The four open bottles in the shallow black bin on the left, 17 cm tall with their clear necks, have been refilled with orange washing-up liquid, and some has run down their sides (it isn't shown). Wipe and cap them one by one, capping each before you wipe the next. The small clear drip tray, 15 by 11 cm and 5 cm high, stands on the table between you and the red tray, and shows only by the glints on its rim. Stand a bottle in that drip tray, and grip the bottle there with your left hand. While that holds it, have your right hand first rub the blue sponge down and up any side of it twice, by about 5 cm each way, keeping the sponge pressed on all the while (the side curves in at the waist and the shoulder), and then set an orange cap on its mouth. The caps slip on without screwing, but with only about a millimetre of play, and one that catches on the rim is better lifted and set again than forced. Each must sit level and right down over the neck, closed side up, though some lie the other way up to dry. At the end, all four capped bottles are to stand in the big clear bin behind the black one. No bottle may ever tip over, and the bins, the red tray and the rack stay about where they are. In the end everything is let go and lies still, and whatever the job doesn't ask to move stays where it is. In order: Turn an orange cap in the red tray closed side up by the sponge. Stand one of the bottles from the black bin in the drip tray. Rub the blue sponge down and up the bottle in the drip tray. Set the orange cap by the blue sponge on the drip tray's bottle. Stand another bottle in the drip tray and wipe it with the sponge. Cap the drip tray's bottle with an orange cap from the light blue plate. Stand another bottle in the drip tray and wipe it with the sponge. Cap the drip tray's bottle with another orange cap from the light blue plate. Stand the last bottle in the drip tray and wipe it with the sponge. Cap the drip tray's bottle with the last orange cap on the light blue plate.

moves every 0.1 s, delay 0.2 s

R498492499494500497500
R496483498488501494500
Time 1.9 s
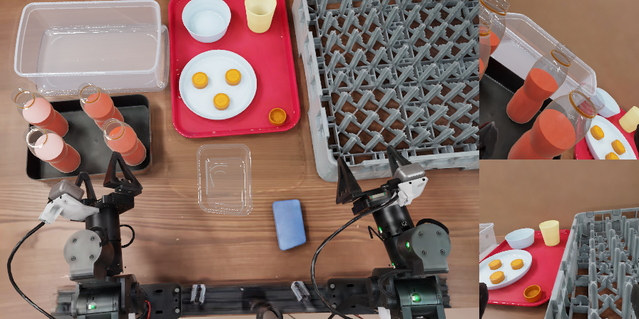C573 R561673308472504596595516527097 L438679305481510598578442522096

R482485516482502493460
R472491535481503493460
R469516549473507490475
R473525552471510489493
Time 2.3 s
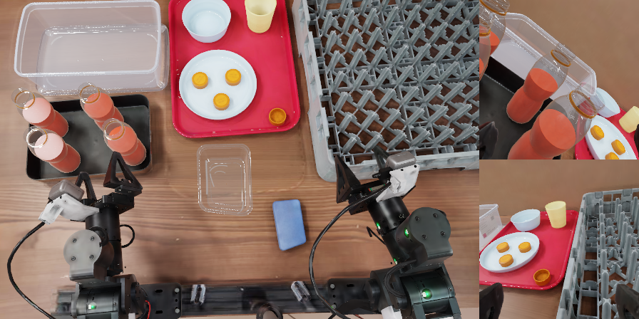C573 R554672310468523592594516529067 L438679305481510598578442522096

R471518553474509489500
R468514554475508490500
R462515553474505492500
R457514553475503495500
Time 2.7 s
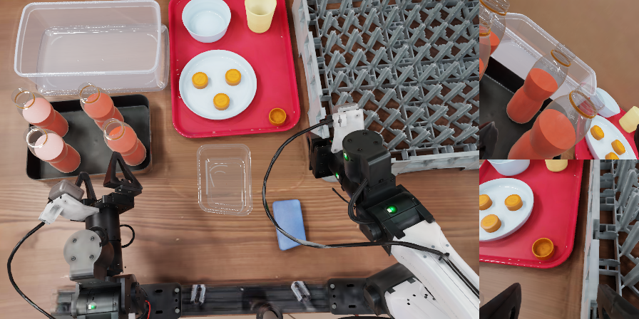C573 R542686325477563574597511521051 L438679305481510598578442522096

R460521547475502494500
R465529540475501494500
R476533528478501495500
R485534521481502496500
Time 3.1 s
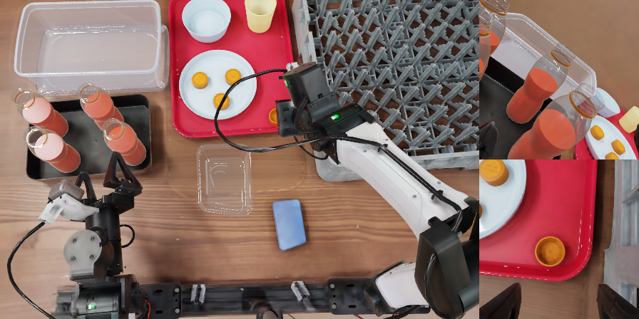C573 R531696340489587547599504516051 L438679305481510598578442522096

R493527510487502497500
R495521506491501498500
R497510504496501499500
R496503506
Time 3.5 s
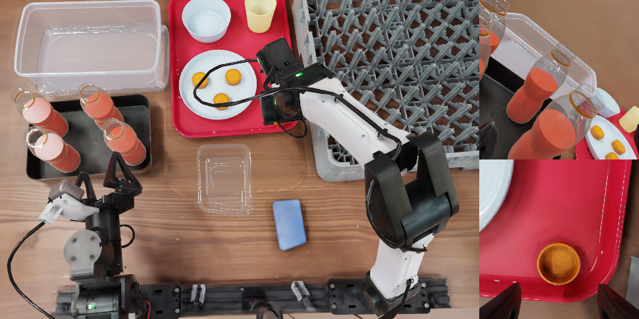C573 R527708344496597526599500514051 L438679305481510598578442522096

R497499506
R497498506
R497498506
R497498506
R497498506
R498500504
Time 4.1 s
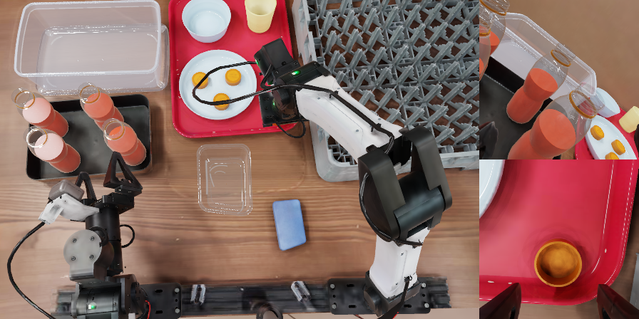C573 R526710343497597523599500514051 L438679305481510598578442522096

R499502502
hold
hold
hold
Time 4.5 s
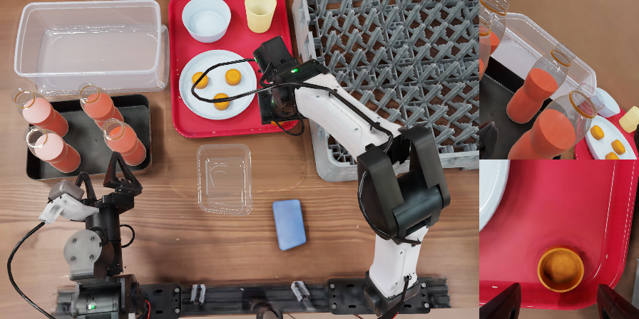C573 R526710345497597524599500514051 L438679305481510598578442522096

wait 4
R502510496498500500500
R505521491497499499500
R505529491497499499500 L502489498498504496500
R507535490497499498500 L505479497496508492500
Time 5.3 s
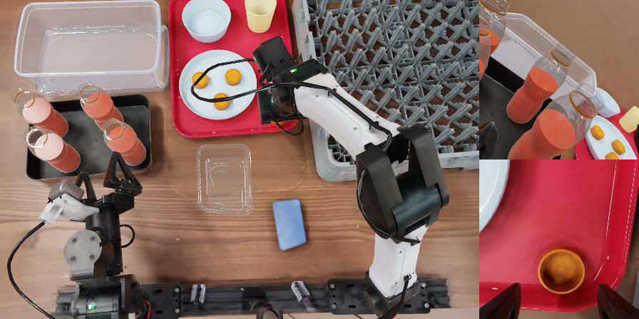C573 R526711345497597524599500514051 L438679305481510598578442522096

R507533490497499498500 L512462498495513488500
R507528491497499498500 L521447500497518485500
R506521492498499498500 L533451504495523483495
R505517493 L542458507495525482495
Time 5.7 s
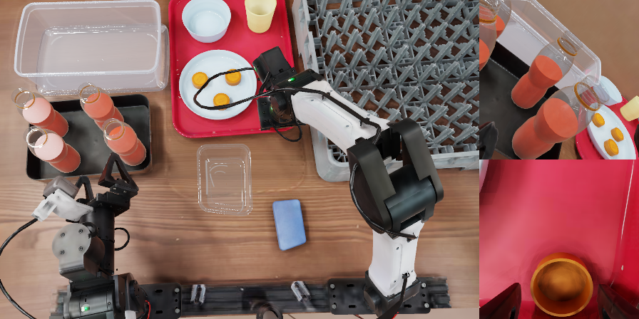C573 R526719344497597523599500514051 L438678303487523596574438525096

R506513492498499499495 L546464510494525482492
R507513491497499498495 L546468512493523482492
R507513490497499498492 L547469513493522482492
R506513490497499498492 L546470513492521482492
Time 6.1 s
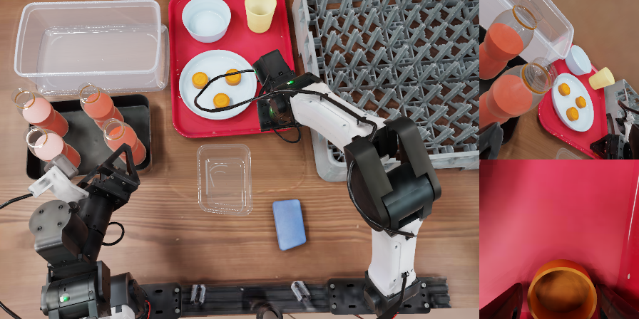C573 R526720345496597524599500514049 L447671305509533594567429519089

R506513490496499498492 L545470512492520481492
R506513489496499498492 L544469512492519481492
R506513490496499499492 L544468512492520481492
R506513490496499498495 L544466513493520481495
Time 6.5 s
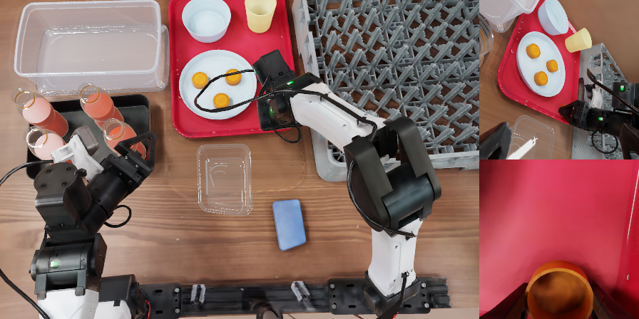C573 R526720345497597524599500514039 L463667311539542582556418516075

R506513489496499498495 L545466513492520481500
R506513490496499498506 L546467512492521481500
R503501495498499499500 L545465512492521480500
R501489500500499500500 L545466511492521480500
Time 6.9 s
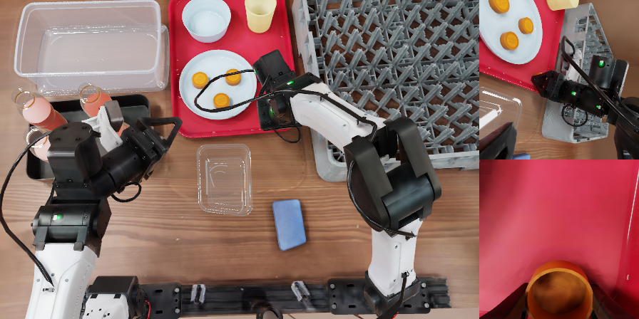C573 R526720345497597524599500514038 L476665316561545566543412520069

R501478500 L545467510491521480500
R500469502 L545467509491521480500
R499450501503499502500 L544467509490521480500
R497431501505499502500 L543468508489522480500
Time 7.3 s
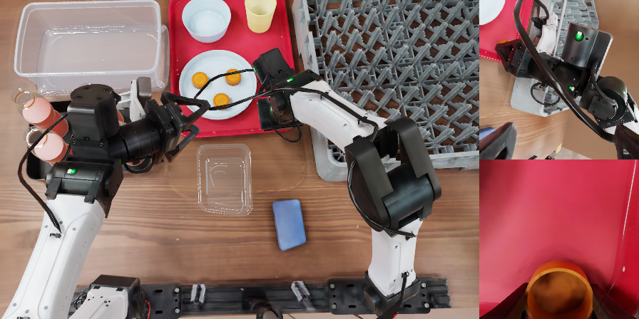C573 R526719344498598521599499514038 L489660321580539547531408524069

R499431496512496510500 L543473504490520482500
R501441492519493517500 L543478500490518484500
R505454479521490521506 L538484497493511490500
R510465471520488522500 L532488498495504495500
